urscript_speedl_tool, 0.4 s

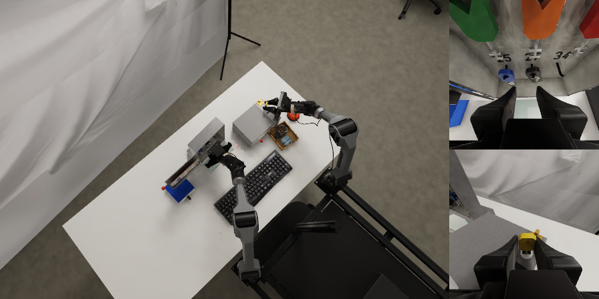R 205 1304 621, -88 40 27, 30 0 96, 25. L -78 1322 381, -53 69 49, 70 3 71, 36. Camera 1434, -1 96 28, 100 1 0

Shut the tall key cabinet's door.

speedl(in_tool([0.058, -0.071, -0.034, -0.18, -0.03, 0.09]), a=5) # right
rq_move(255) # right
speedl(in_tool([-0.058, -0.037, -0.058, -0.37, -0.04, 0.61]), a=5) # left
rq_move(162) # left
